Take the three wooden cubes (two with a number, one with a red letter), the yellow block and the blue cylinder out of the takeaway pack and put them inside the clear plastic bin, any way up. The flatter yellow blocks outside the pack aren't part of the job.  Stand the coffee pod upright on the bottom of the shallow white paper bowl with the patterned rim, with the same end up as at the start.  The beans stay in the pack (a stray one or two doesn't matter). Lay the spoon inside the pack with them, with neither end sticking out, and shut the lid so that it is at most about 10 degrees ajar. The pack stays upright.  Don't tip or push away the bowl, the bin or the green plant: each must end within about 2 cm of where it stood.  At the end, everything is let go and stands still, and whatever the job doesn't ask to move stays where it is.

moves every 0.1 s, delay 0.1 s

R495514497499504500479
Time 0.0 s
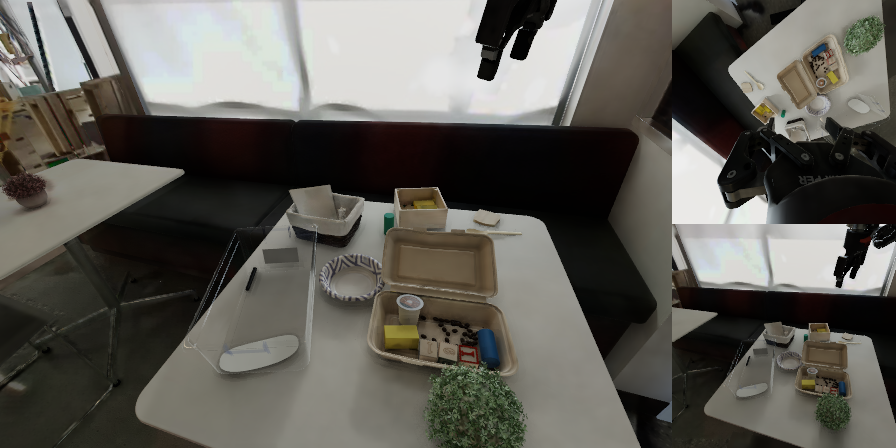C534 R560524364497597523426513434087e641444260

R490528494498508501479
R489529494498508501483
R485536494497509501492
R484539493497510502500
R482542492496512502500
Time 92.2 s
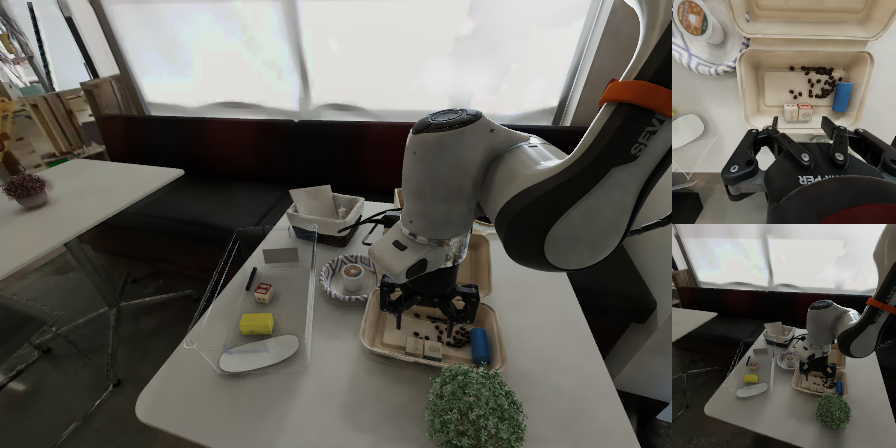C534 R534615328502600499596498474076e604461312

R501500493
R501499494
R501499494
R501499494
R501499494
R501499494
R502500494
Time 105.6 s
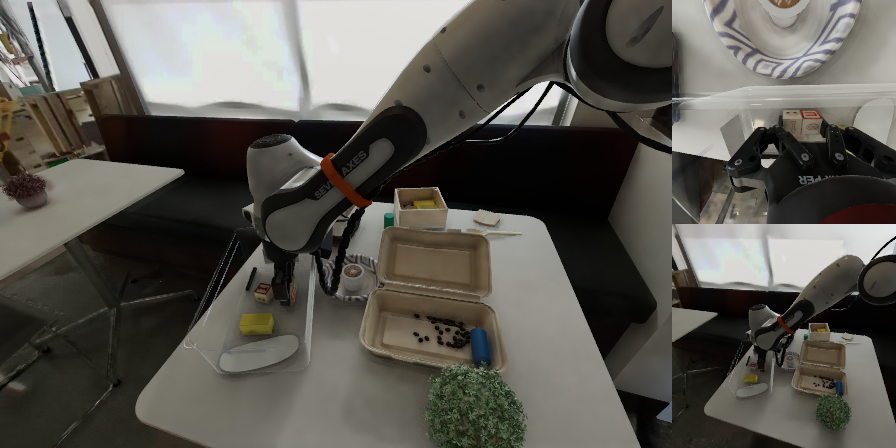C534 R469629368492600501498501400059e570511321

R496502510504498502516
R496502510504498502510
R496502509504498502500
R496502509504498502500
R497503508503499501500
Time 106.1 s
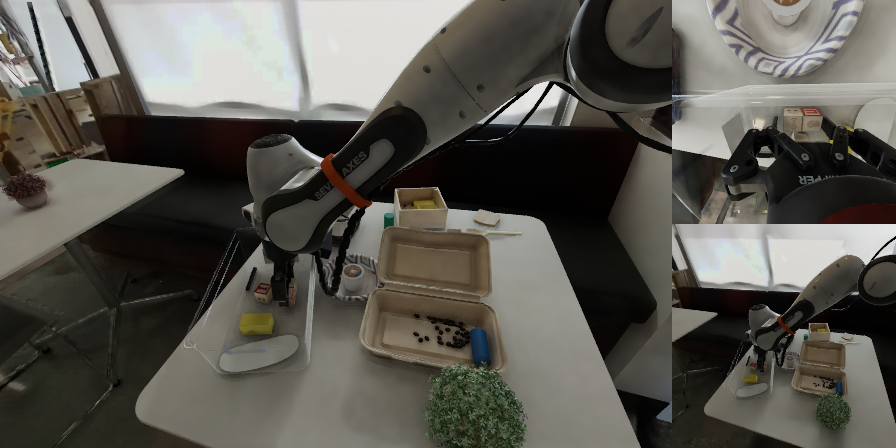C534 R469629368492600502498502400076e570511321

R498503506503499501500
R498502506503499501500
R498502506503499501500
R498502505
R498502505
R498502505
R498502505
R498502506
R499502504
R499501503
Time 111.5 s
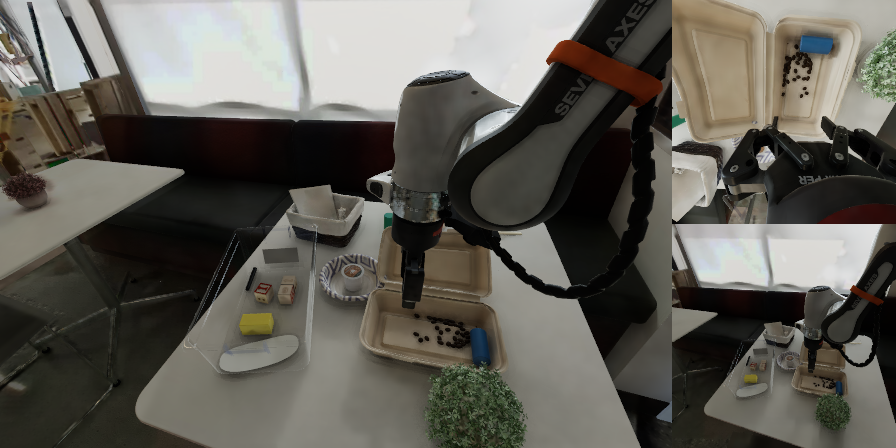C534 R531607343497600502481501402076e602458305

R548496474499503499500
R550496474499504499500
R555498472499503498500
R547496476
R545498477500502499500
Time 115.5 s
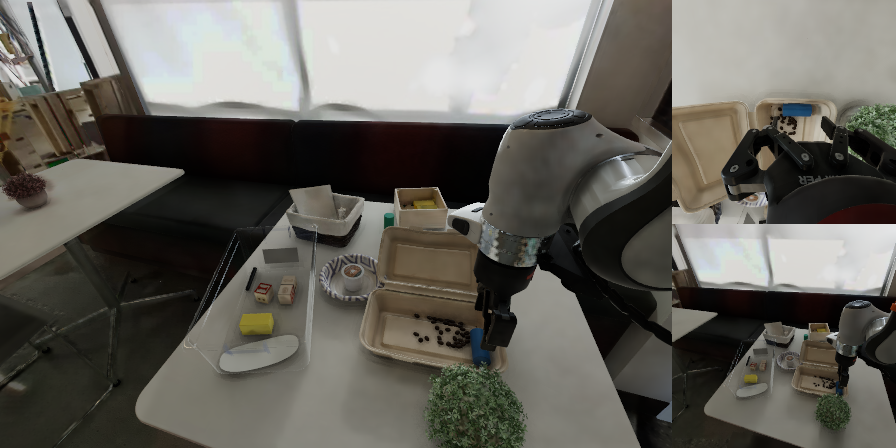C534 R559617329499600500474499403076e607454302

R501498500
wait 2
R502508499500502499500
R503516498500503499500
R502517497
R500521497
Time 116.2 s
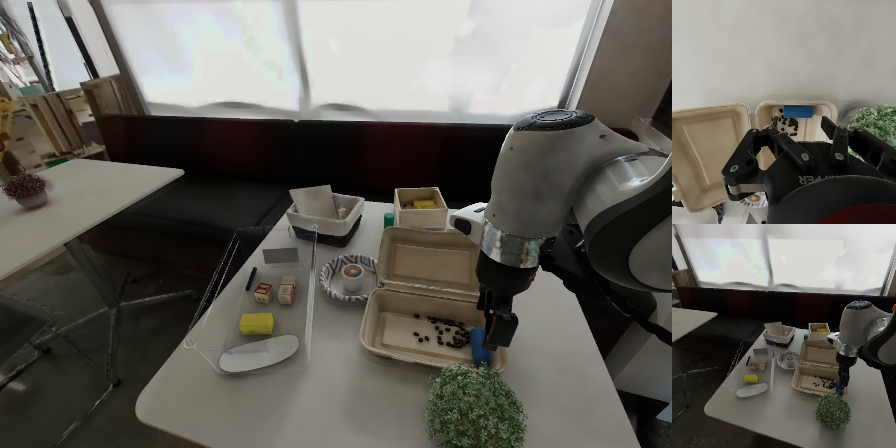C534 R560617329500600501473501404076e606454301

R499523498
R498520500
R497519501
R496518502
R495519503
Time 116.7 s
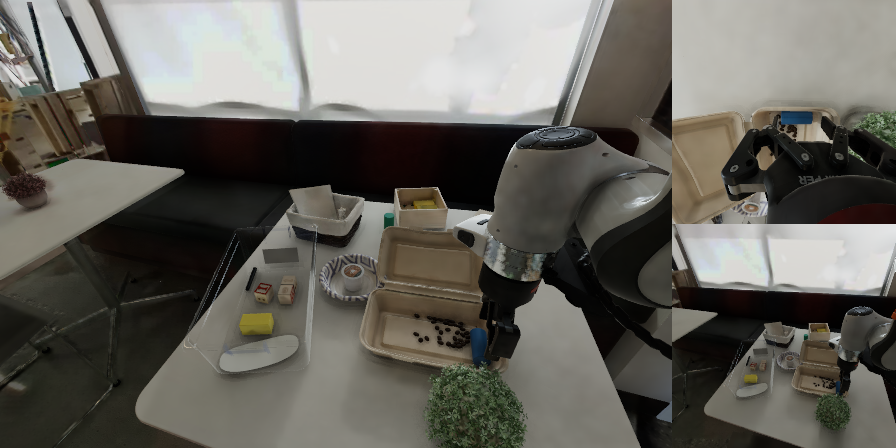C534 R562622328500600500472500404076e602457303

R495519504
R495517504
R495518504
R496518504
R496517504
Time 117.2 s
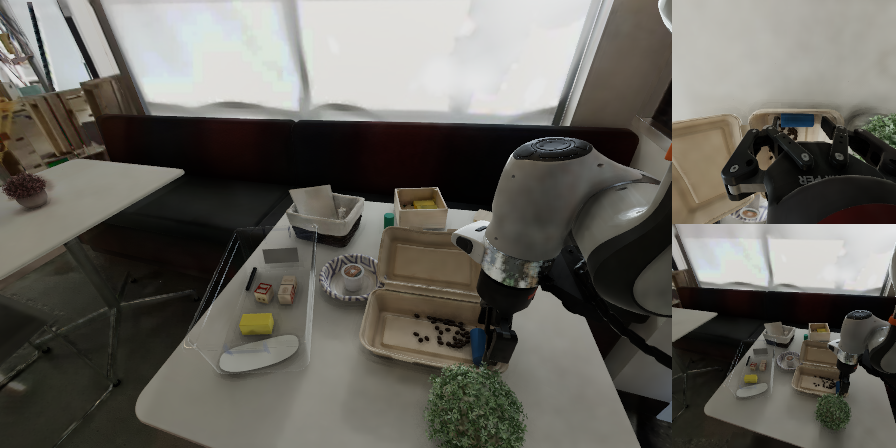C534 R561625328500600500472500404076e599459305

R496514503
R496512504
R496510504
R496510504
R497509503
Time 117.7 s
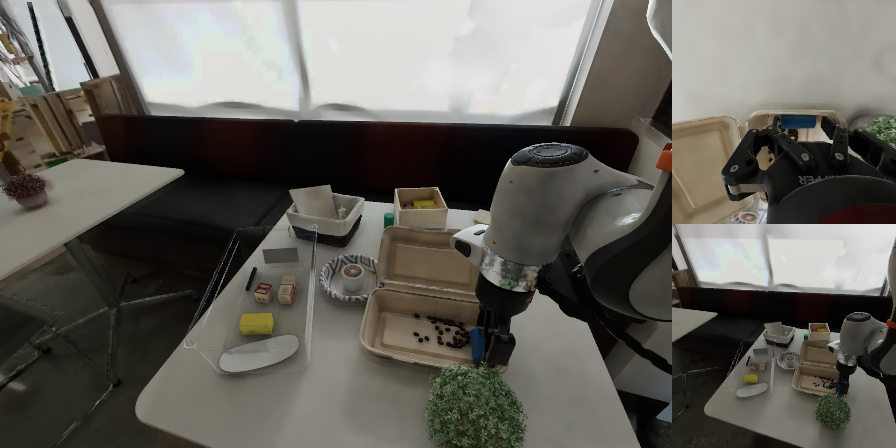C534 R561626328500600500472500404076e598460306

R497510503
R497510503
R497509503
R497509503
R497509503
R497509503
R497509503
R497509503
R498507502
R499505502
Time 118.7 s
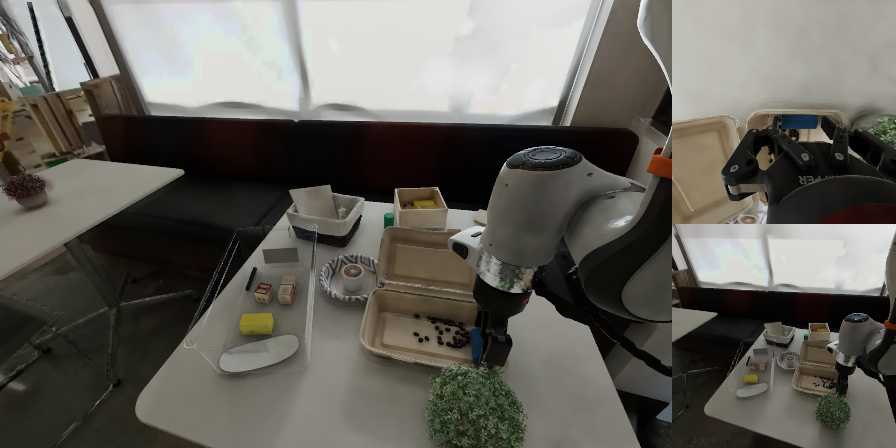C534 R561628328500600500472500404076e597461307

R499502501
hold
hold
hold
R500499500500500501460
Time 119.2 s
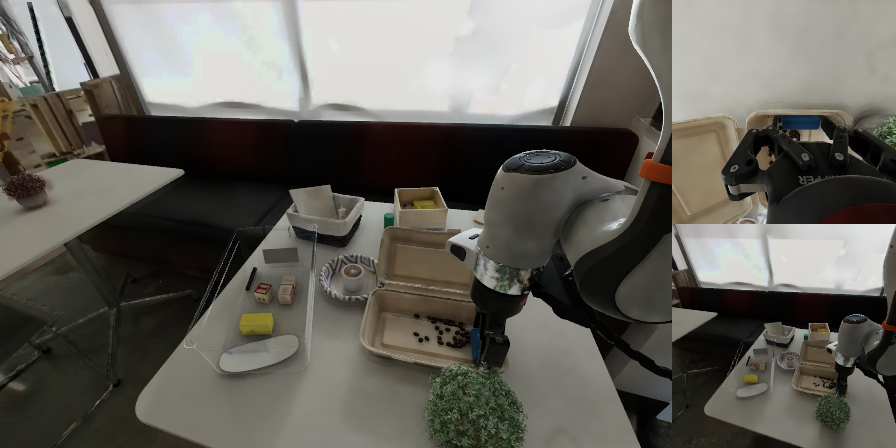C534 R560629329500600500472500404076e596462308

R500499500500500500460
R500500500500500500460
R501500500500500500460
R501500500500500500460
R501500500500500500460
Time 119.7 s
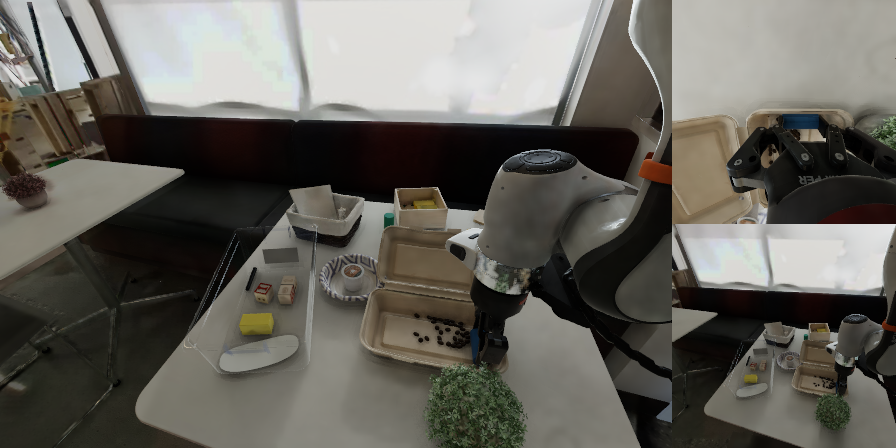C534 R560629329500600500472500404060e596462308

R501500500500500500460
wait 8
R503499498
R506499498
R506499497
R509499496
R511499495
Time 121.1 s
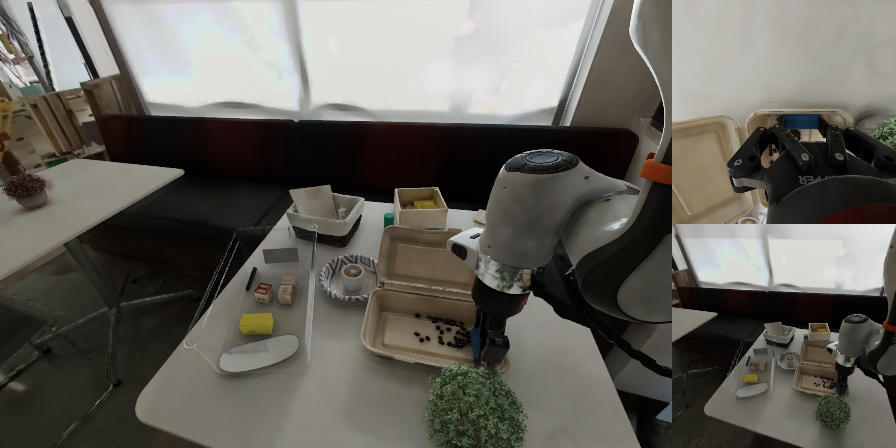C534 R561629329500600500472500404060e596462308

R510498495
R509498495
R508498495
R507498495
R507498495
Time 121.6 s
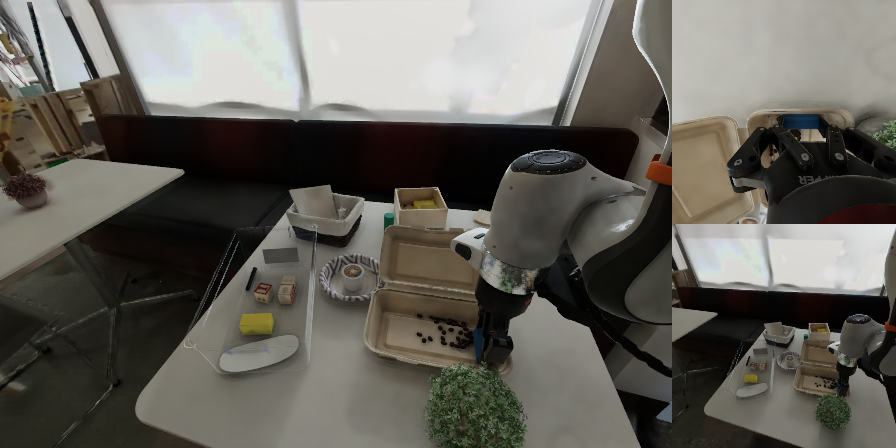C534 R562629329499600500472500404060e596462308

R507498496
R507498496
R506498496
R505498497
R504498497
R504498497
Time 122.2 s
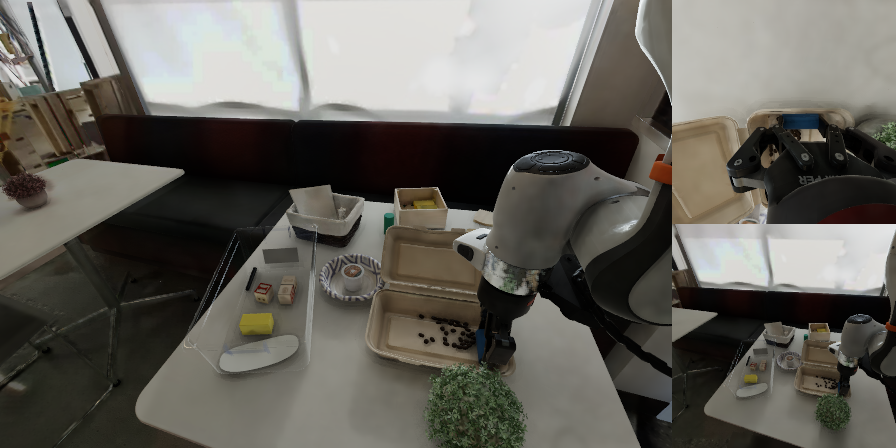C534 R563629328499600500472500404060e596462308

R504498498
R503498498
R503498498
R503498498
R503498498
R503498498
R503498498
R502498499
R501498500
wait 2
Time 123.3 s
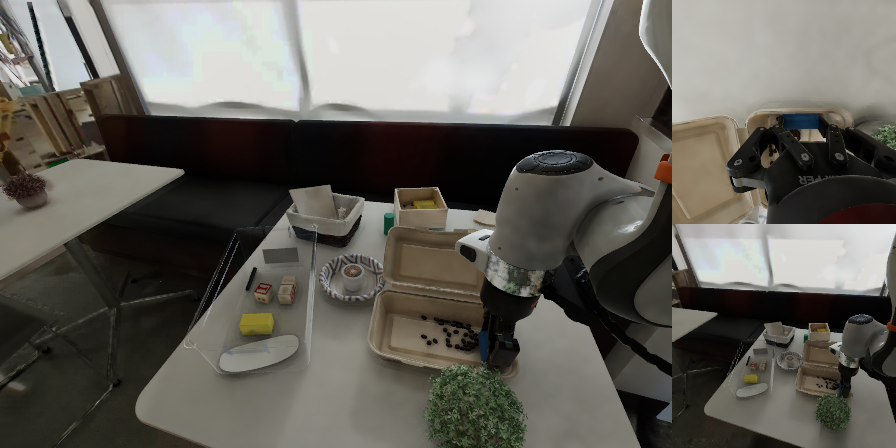C534 R564629327500600500472500404060e597462307

R500498501
R500498501
R500498502
R500498502
R499487502
R499475502
R497464503
R495455505
R483457509502499500490
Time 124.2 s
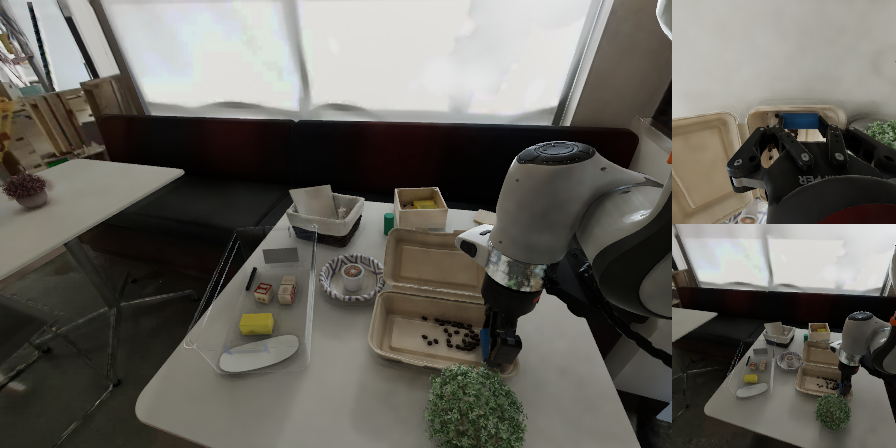C534 R563624327500600499472499404060e600459306

R472462511502497500490
R466470510501497500490
R458476511500496501490
R452479513500496501490
R449481515499496501490
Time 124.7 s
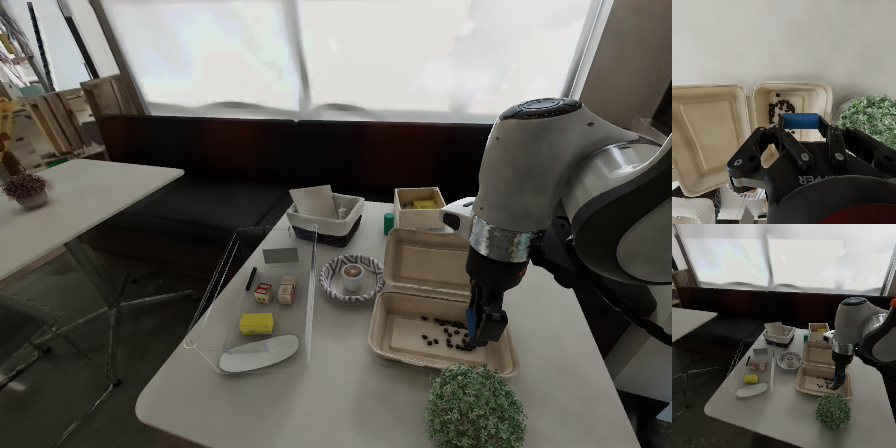C534 R554613329500600501475501403060e607453299

R447481516499496500490
R445482515499496501490
R444483514498496501490
R442485512498496501490
R441487510497496501490
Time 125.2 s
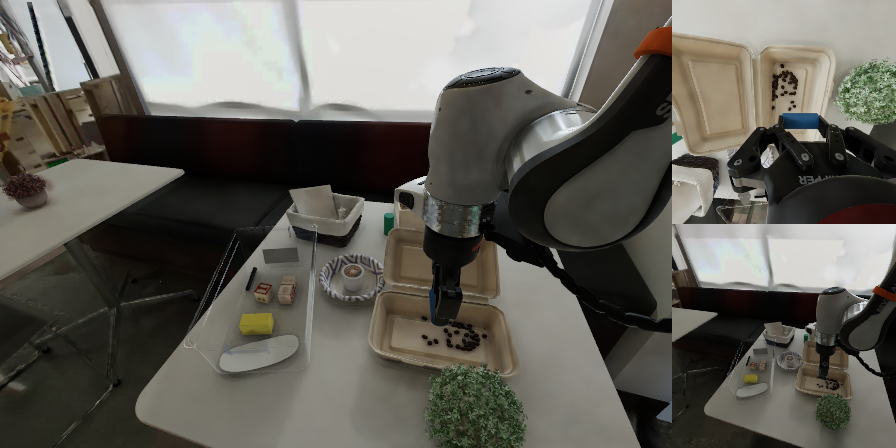C534 R539605333501600503480503402060e606453298

R440488510497496501490
R439489509497496501490
R438490510496496501490
R438490510496496501490
R437493510496496501490
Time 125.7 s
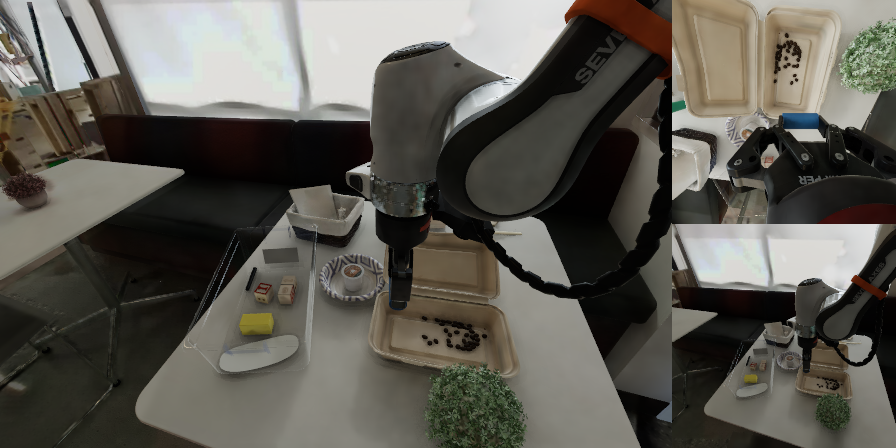C534 R522598337501600503485503401060e602455300

R437495510496496501490
R437497510496496501490
R436499511497496501490
R436501512497496501490
R436503513497495500490
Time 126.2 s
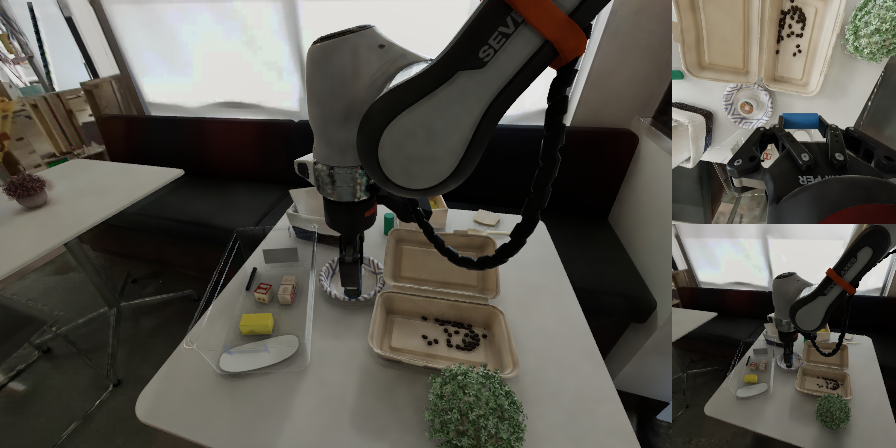C534 R504594340500600502490502401060e595461304

R437507514497495500490
R437510515498495500490
R437513516498495501490
R441522516498496501490
R444531515498496500490
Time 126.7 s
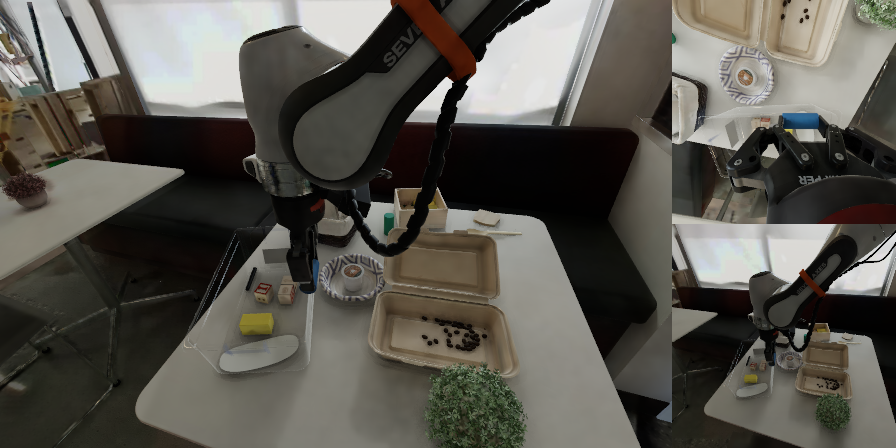C534 R486594343500600502495502400060e585471309

R448537515498496500490
R457546513498497500490
R466552511
R474555510
R480553509
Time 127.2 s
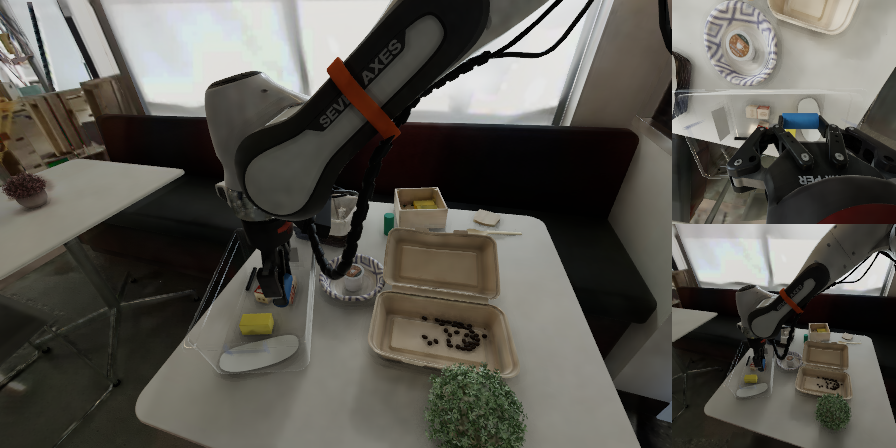C534 R474606345501600501499501400060e575485313

R483547508
R484540507
R484533506
R485528506501500503490
R486524506501500503490
